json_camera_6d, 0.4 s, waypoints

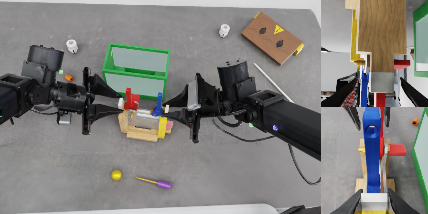R 16 8 644, -89 11 45, 13 -88 47, 22. L -103 -8 638, 84 15 52, -13 -88 46, 38. Camera 704, 5 -46 -89
{"right": {"position": [0.016, 0.008, 0.644], "rotation": [-0.441, -0.471, -0.764, 0.129, -0.875, 0.466], "gripper": 0.022}, "left": {"position": [-0.103, -0.008, 0.638], "rotation": [-0.529, 0.455, 0.716, -0.131, -0.878, 0.461], "gripper": 0.038}}

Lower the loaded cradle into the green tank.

{"right": {"position": [0.016, 0.010, 0.645], "rotation": [-0.445, -0.477, -0.758, 0.128, -0.872, 0.473], "gripper": 0.000}, "left": {"position": [-0.098, -0.009, 0.647], "rotation": [-0.539, 0.452, 0.711, -0.135, -0.879, 0.457], "gripper": 0.000}}
